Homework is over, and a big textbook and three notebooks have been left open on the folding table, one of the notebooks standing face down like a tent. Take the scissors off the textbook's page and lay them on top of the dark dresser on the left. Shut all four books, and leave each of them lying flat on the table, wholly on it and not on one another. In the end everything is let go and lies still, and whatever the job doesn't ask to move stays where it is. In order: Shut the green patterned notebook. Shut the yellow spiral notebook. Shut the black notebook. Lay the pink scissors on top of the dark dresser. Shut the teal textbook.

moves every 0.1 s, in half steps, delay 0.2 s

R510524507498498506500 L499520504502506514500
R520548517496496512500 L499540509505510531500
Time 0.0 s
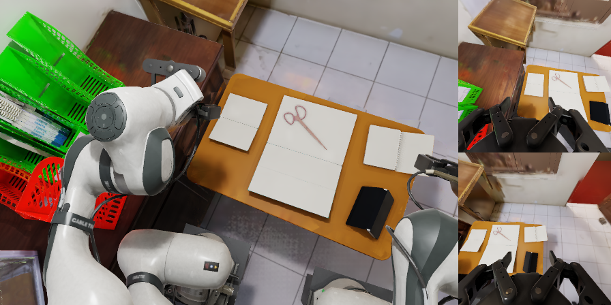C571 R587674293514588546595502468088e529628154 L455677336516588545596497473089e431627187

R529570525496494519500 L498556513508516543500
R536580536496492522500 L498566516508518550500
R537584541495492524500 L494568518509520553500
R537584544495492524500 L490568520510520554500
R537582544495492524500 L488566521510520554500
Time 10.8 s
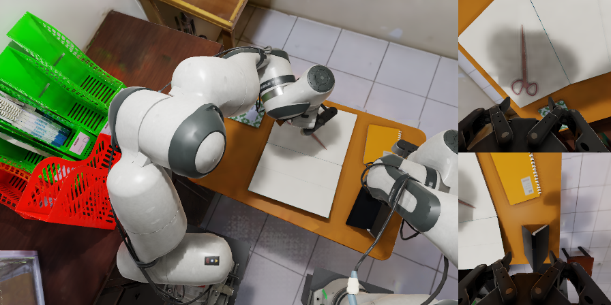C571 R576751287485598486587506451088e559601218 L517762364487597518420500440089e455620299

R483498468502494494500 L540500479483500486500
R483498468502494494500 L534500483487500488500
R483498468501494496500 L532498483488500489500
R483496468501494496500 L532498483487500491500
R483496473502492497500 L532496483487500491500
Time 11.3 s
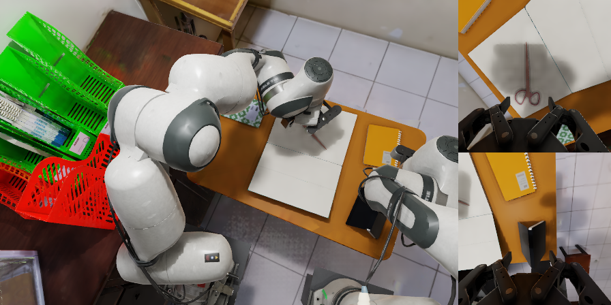C571 R576750283490598484586501450088e559601213 L523763360494600507419500442089e453622301

R485496477501492498500 L529496484487500491500
R484496481503492500500 L522496486490498493500
R484498481503492500500 L517496490492498494500
R486498482503492500500 L513496492494498498500
R486498482502492501500 L513494492
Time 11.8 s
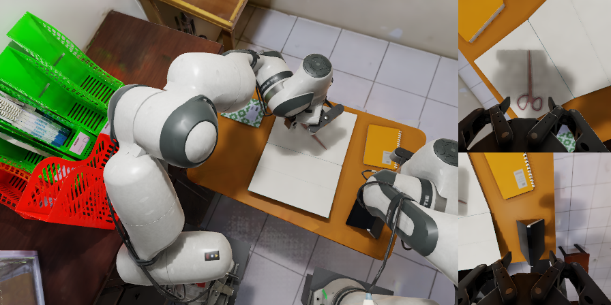C571 R576750282491598484586500449088e559601211 L526764358499600502418500442089e452623303

R486498485502494501500 L511494491
R490498490 L510494493
R494498495 L507494493
L504496495
L501500498
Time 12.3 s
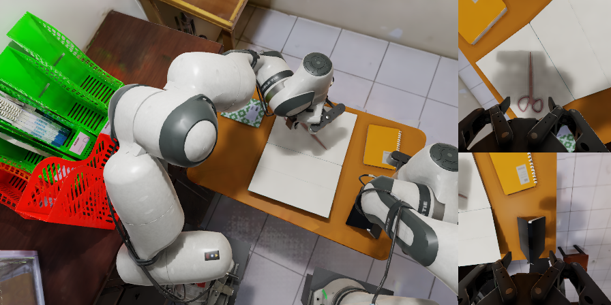C571 R574750279491598484588500452088e559601208 L527763358500600501419500442089e452623303

hold
R504502501
R504502501
R504502501
R504502501
R504502501
R503502502
R503502502
R505522504498500499481 L500516500501500498460
R505542504500500497481 L500534500501500498460
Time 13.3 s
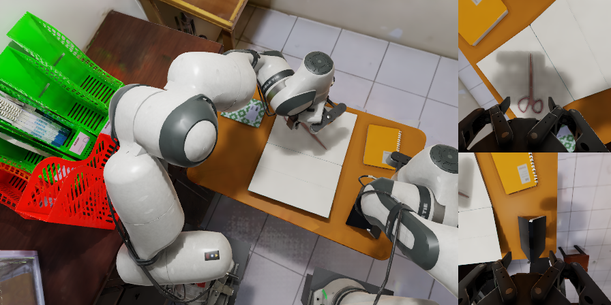C571 R574750279491598485588501452088e559601207 L528763357500600500419499442089e452624304

R505554506501500498483 L500546500501500498460
R505560511503500500493 L503552502501500498461
R499556512 L508546506504502498472
R499550512 L511540508504500498482
R499540512 L512532511507500497493
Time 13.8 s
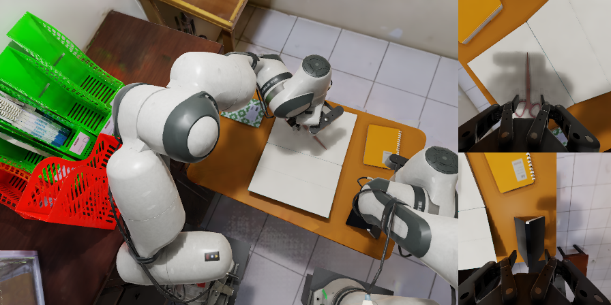C571 R575755278492598483587499451069e559601214 L526768356499600497419498442049e452626306

R501534513504498501500 L512526511507500497500
R501528516507498500500 L510522510508498499500
R503526517507498500500 L509520509508498499500
R504526515507498500500 L509518509508498499500
R502526514506498502500 L509518509507496497500
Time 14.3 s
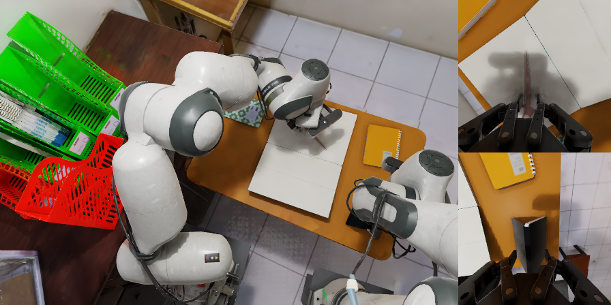C571 R574761278492598483587499451069e557601224 L527774356499600497418497443036e453629309

R503520512 L509514509507496497500
R505514514 L509514509507496497500
R507510515506498499500 L509510509508496499500
R505506514506498499500 L509510509508496499500
R503506512506498499500 L509510509507496497500
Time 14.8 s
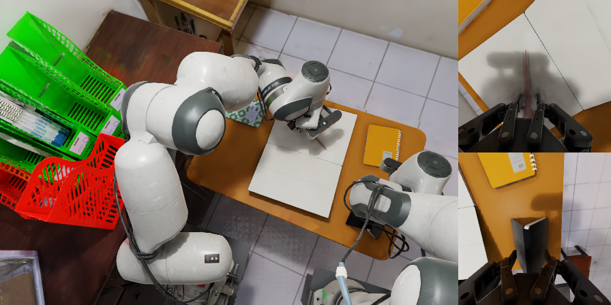C571 R574764278491598483587499452069e556602229 L527775356499600497418497443036e454630309

R503504512506498499500 L507510507507496497500
R503504510 L505510506506498499500
R501504506 L504510505
L503510502
L503510502
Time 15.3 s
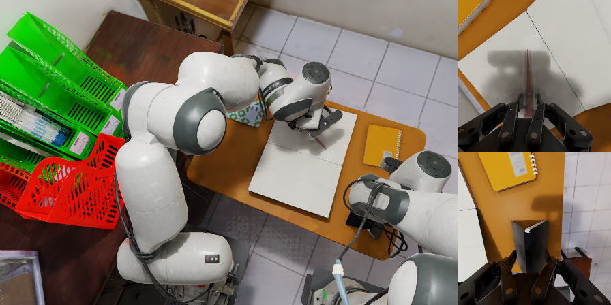C571 R575765280492599485588500452069e556602230 L527775357499600499418499443036e454631309

L503508502
L503508502
L503508502
L503508502
L503508502
L503508502
L503508502
L503508502
R500492500502500501460 L503504502501498498464
R500484500502500501460 L503498502501498498464
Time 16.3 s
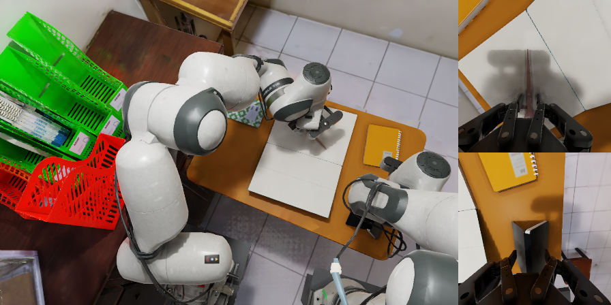C571 R575765280492599485588500452069e555602231 L527775357499600499418499443036e455631309

R500478500502500501460 L500500500501498498468
R498470499502500501460 L497502498500498500478
R500468497500500500460 L498502496500498500489
R501474488498502499460 L498502496500498500491
R500482483498502503471 L498502496500498500491
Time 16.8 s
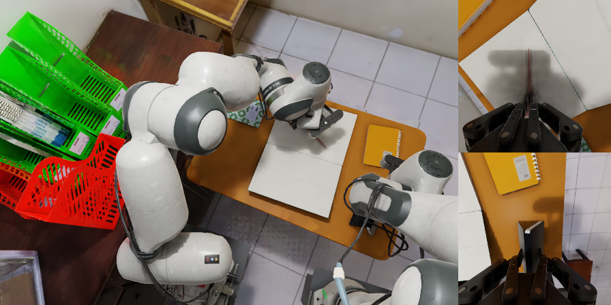C571 R575763282492599487588501453034e556602228 L528775357500600500418500442010e455631310

R498482482500502510480 L498502496500498500491
R497478483506502522485 L498480496
R496474485514502532486 L498460496
R491474489520500544486 L491432499
R484476491524500549490 L482406502500494500491
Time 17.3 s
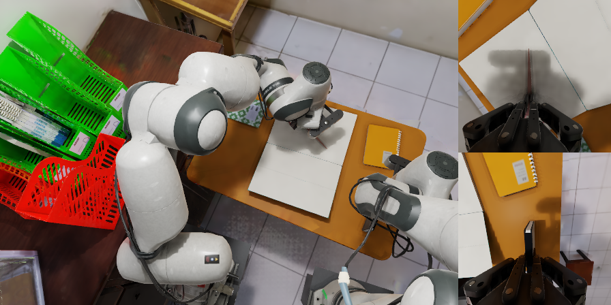C571 R577761281489599489588505453013e558601225 L528775357500600500418500442009e454630309

R478480496523498546490 L458390507500490503491
R478484504521498542490 L438386507501490506491
R480488510519496538490 L425388505500488507491
R485490511513496527490 L436416496498494506491
R494496508510496524490 L436420493498494506491
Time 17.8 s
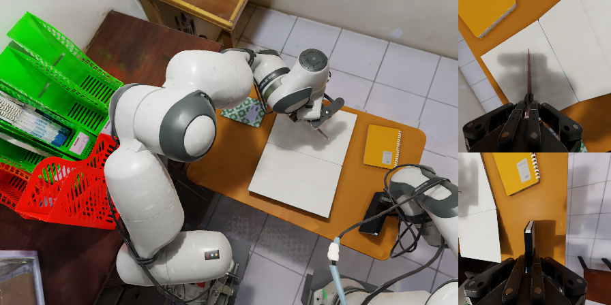C571 R576760279463593503582534454013e562602222 L527763361502600500423502436009e450625305

R494500505510496527490 L437420492496492505491
R498504503511496530490 L432412495498490503491
R504506501506496522490 L440426494499494504491
R507510500506494522490 L437422494499492504491
R503510500509496526490 L437418492498492506491
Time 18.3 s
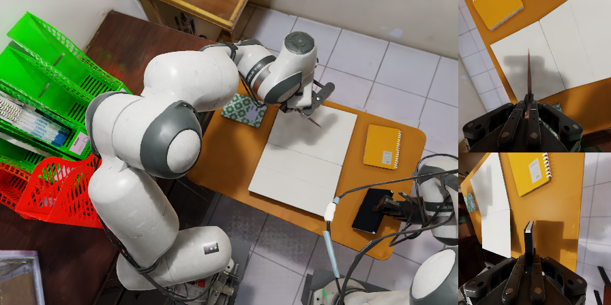C571 R574759280448584513575552459013e560603230 L518750365503600500429502429009e446617296

R501512498511496530490 L433410494498490506491
R504512498508498523490 L443426491498494506491
R501514498506498522490 L440426491498492506491
R496514502506498522490 L440424491498492506491
R492512504507498525490 L435416495499490504491
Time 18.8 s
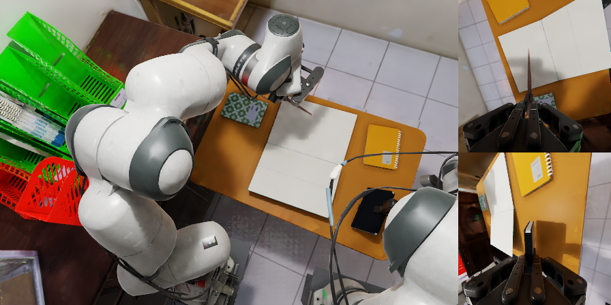C571 R575761280438577517569563463013e557607246 L510739368502600501435502424009e444611288

R494508505505498521490 L444430492499494504491
R495508504506498519490 L444426492498492506491
R494506505504500518490 L445426490498492506491
R491504506506500519490 L447424491498492503491
R491502506506500516490 L452428495498494503491
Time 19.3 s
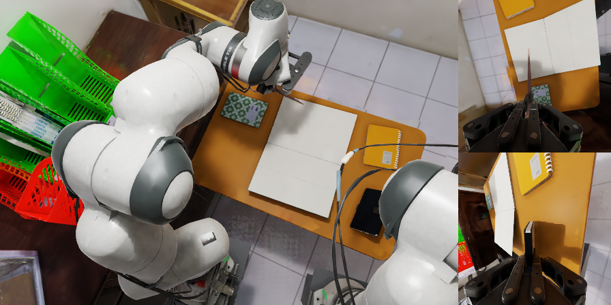C571 R575764280431570519563571467013e559614257 L500727371502600501443502418009e445606278

R491502506504500515490 L457434494498496503491
R491500506504500515490 L467444491498496503491
R490500507504502515490 L473452490
R490500507502502514490 L477460488496500502491
R488500506503502512490 L479464488
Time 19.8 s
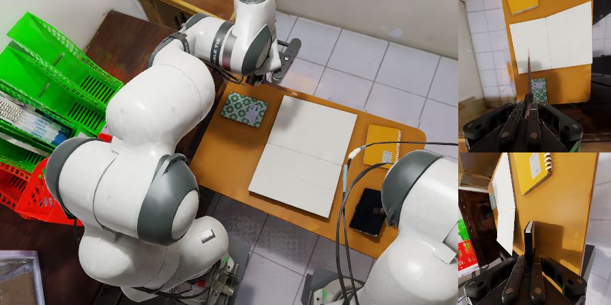C571 R575765280428566521559574469013e562618262 L493717373501600502450502414009e447604271

R488500506502500511490 L481468489496500499491
R488500506502500511490 L482468487
R488500506502500511490 L485472487
R488504506502500511490 L488476486
R490508503502500511490 L492480484
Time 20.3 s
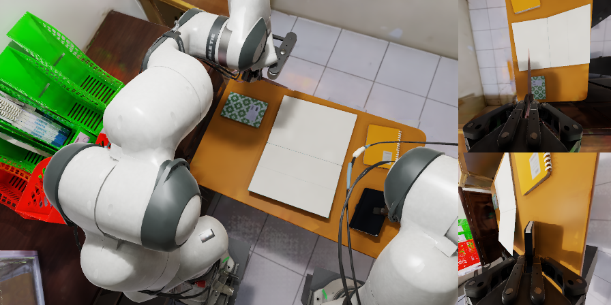C571 R575765280426564522557577470013e564620264 L490713374501600502452502412009e448603269

R494506501501500508490 L494482484496504502491
R497506500501502506490 L496484482496504502491
R497504500 L496484482496504502491
R497504500 L498486486
R497504500 L497490490
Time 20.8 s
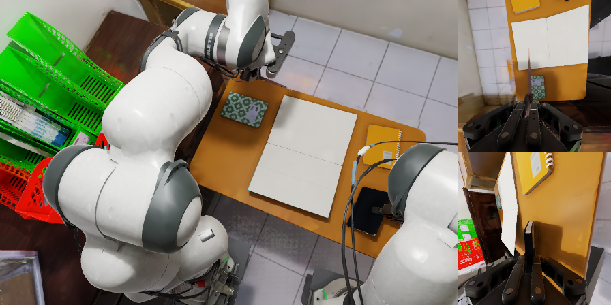C571 R574766280423560523554580472013e566622266 L490712374500600501452501412009e448603268

R497502500 L499494494
R497502500
R497502500
R497502500 L500506500
R497502500 L500506500
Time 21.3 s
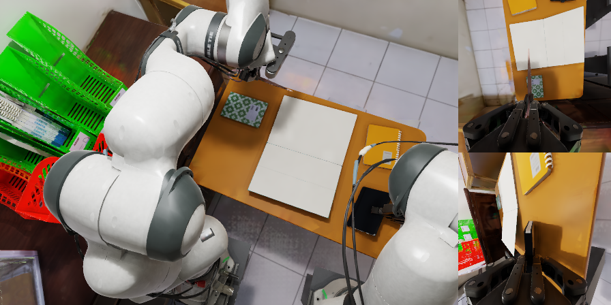C571 R574766280423559524553580472013e566622266 L489710372499600500451500413009e450602266

L500506500
L500504500
L502504501
L502504501
L502502501
L503502502
L503502502
L503502502
R498502499499500502540 L482502512501496498491
R498502499499500502540 L462502519501490498491
R498504499500500500540 L437502529501484498491
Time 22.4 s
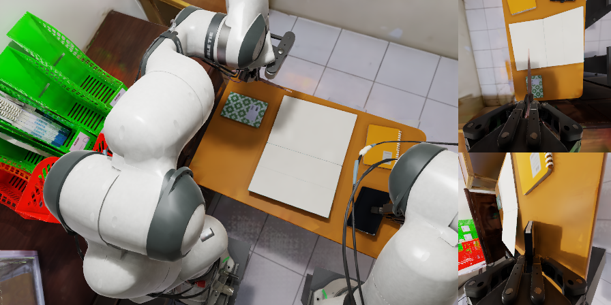C571 R574766280423559524553580472014e566623266 L489710372499600500451499413009e449602266

R503500500500500500540 L421502534501480498491
R507494500501500498540 L416502538501476498491
R509492501501500498540 L415502540501476498491
R509492501501500498539 L418500542501476498491
R507492500501500498530 L421498544503476500491
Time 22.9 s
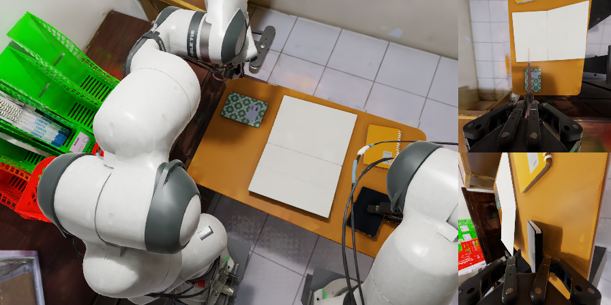C571 R573768280422559522552580471054e566624268 L476711376500600499460499408009e447603267

R509492494501500498521 L420498546503474500491
R510492493500500500512 L419498548502474501491
R515492489 L416498548500472503491
R521492485 L415500550500472503491
R525492479 L413500549500472503491
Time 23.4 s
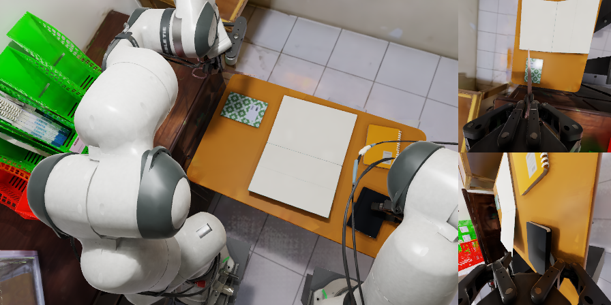C571 R575768280423560523553579470089e567624267 L460711382501600500473500404009e443603270

R528492475 L413500546499472504491
R522470476499484494500 L411500545499472504491
R515448479497472483500 L411500545498472503491
R491436491496462475500 L411500542498472503491
R467432508495458467500 L408500542496472505491
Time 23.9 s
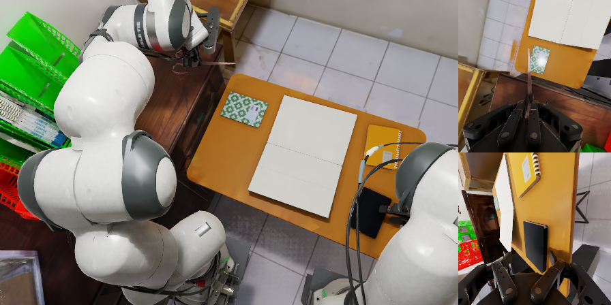C571 R581767277424562522555578471088e568622265 L444711389502600501488501401009e437605274

R433444521494456464500 L412508540496474505491
R405456525497456463500 L415514540496476505491
R394464525498458464500 L428524535495480504491
R393470522498458464500 L439532530495482504491
R396470521500460466500 L456538523495486504491
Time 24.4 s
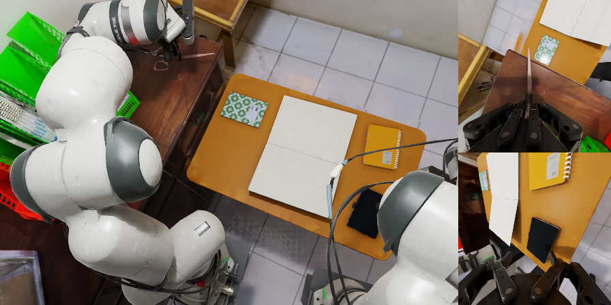C571 R577758280436577498576563485088e557610250 L428711395502600502502502400009e431607279

R398470525502460467500 L470540518496490505491
R400472526502460467500 L478538516498492506491
R402474526502460467500 L481532516500494507491
R407478527501458464500 L484528516501494506491
R411482525500458463500 L487524515501496506491
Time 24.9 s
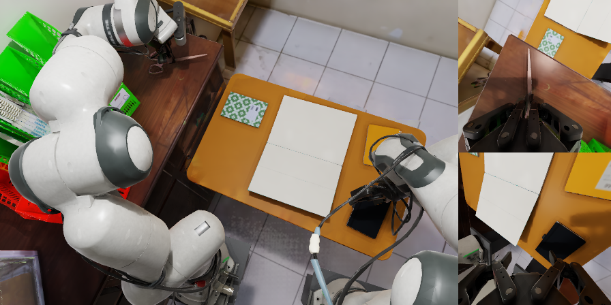C571 R560753285458588480590544505088e556602230 L422718397503600500507499400009e426611284

R414484524500458463500 L487524515501496506491
R416486524497456463500 L488524513501496508491
R420484529497456463500 L488524513501496508491
R422482530495456462500 L489524512503494507491
R427484526492456460500 L490520510503494507491
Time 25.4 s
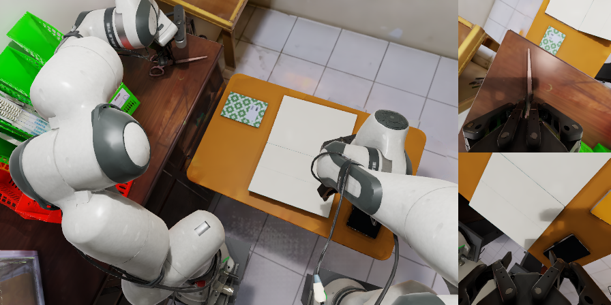C571 R543749290485594471593524529088e553601226 L421722398503600499507499400009e425612286

R430488526489456457500 L491514509500496507491
R442496515496456460500 L491512506500496507491
R454504506504456464500 L493508507501496508491
R471512489515458472500 L491506509501496508491
R482514477525458479500 L491506509501496508491
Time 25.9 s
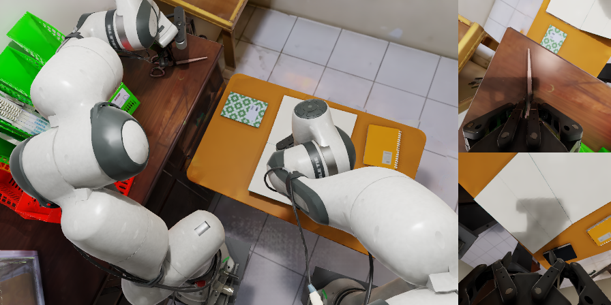C571 R528745295513595471585505553088e545601229 L421724398503600499507499400009e424613287

R485518469533458485500 L495506506501496506491
R486518458537458492500 L496506505
R481520454540456496500 L498504503
R479520453540456499500 L496502502
R479526460540456499500
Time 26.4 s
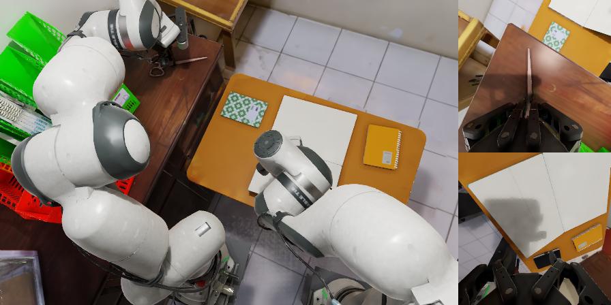C571 R525748294532594492568483571088e544601226 L420724399500600500509500400009e424613287

R480530466538456498500
R484532474533462499500
R485534479528466498500
R487524483519478501500
R486524485513480502500
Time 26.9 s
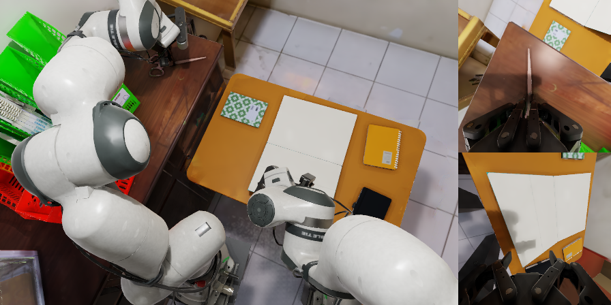C571 R522753291534591525548461579088e546600220 L420724399500600500509500400009e424613287

R487526488512480501500
R489524487507484500500
R490528483506484499500
R487530483507482500500
R487532483508480499500
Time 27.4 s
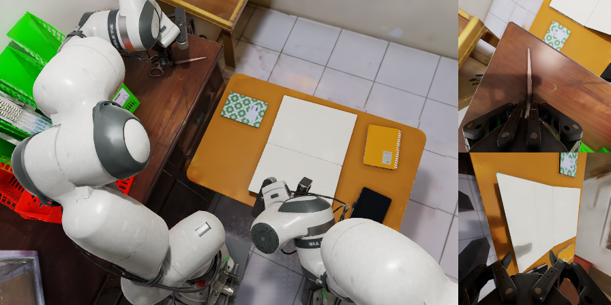C571 R521755291531587539539451578088e545600221 L420724399500600500509500400009e424613287

R487534483508480499500
R490530483506486499500
R494524484501490498500
R495516486498492499500
R495512489498494499500
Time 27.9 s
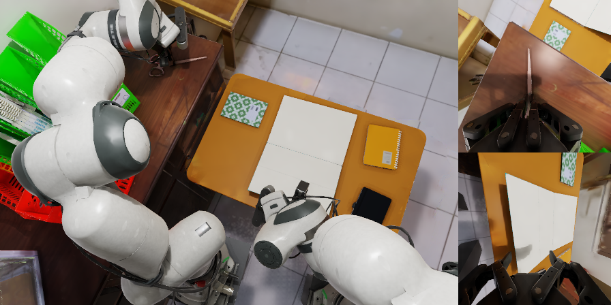C571 R520758291528583547533445577088e542601224 L420724399500600500509500400009e424613287

R496510492498494499500
R496510492498494499500
R497510490
R499508492
R499506494
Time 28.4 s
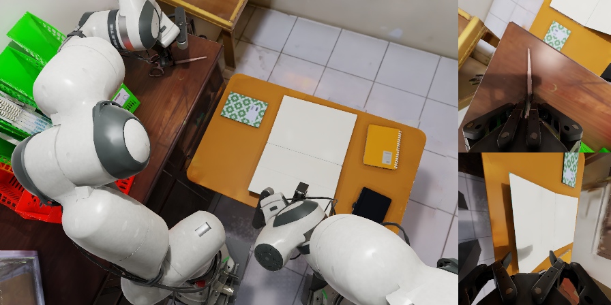C571 R519759290528583548531445578088e541601225 L420724399500600500509500400009e424613287

hold
hold
hold
hold
R498518503 L501498498500500500540
R497538508 L501498498500500500540
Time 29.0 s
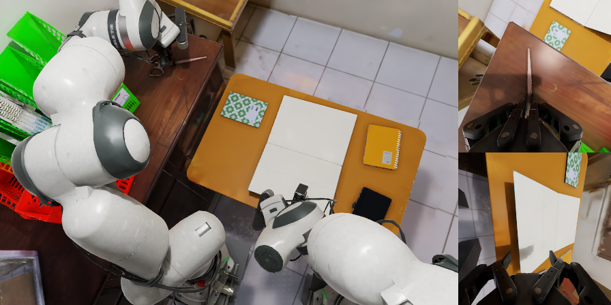C571 R519760289528583548530445578088e539601227 L420724399500600500509500400009e424613287

R504548522 L501494498500500500540
R509554536 L501490498500500500540
R513544547 L501464498500500500540
R516532553 L502440497500500500540
R513510544 L507416487498500499538
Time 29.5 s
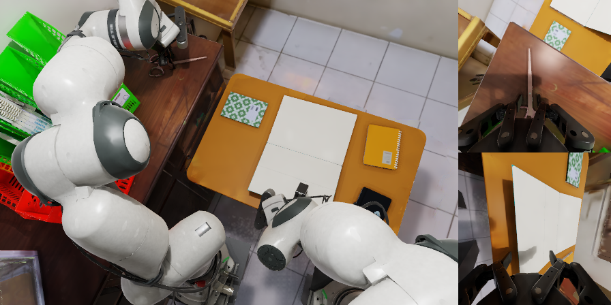C571 R520764292527583549529445578088e536603232 L420724400500600501510501400046e425613287

R508490533 L509398477498500499529
R503480520 L511402471498502499519
R506442519 L514394461498502499509
R509406521 L517388453
R515372538 L518388451
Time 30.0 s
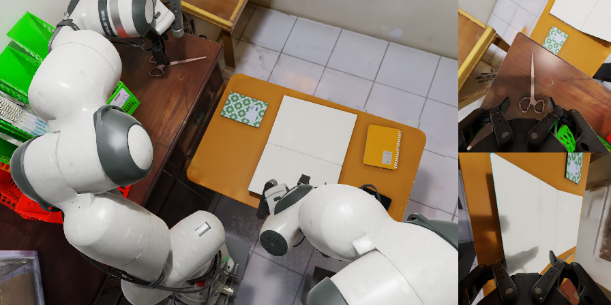C571 R522767298528583548531445578088e534605239 L420713400499600501510501401090e427611285

R523352546 L518392451
R531364547 L515426462
R534384545 L511458471
R536410543 L510484480
R534428545 L509498484499502494500
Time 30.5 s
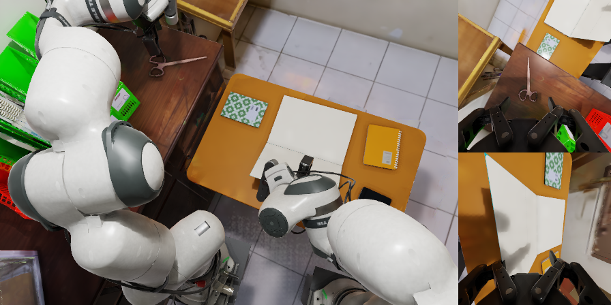C571 R524747309529583548530445578088e545601223 L421693395498600501510501401089e433606276

R531442552 L509500484499502494500
R528446564 L509500484499502494500
R528458574 L506500485
R529468580 L504498488
R530484585 L503496490
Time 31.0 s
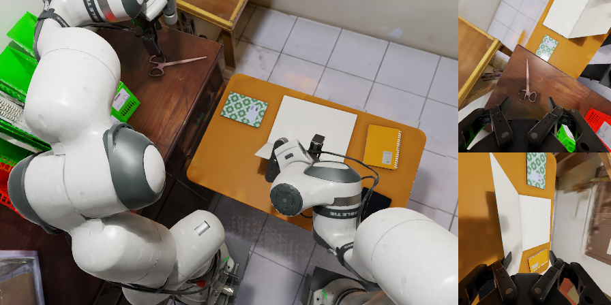C571 R531735320529583549530444577088e551600216 L422692394500600500510500400089e433605275

R530496588 L502496494
R529512593494500501500 L501496496
R528522594494500501500
R527536593494500501500
R525546592494498501500
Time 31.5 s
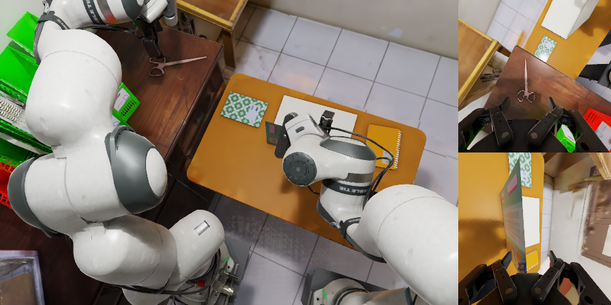C571 R538730335528582549531443577088e549601223 L423692392500600500509500400089e434605274

R523556591494498501500 L498502503
R523560591 L499502504
R524568586 L499502504
R522574582 L500502503
R516564570 L499502504
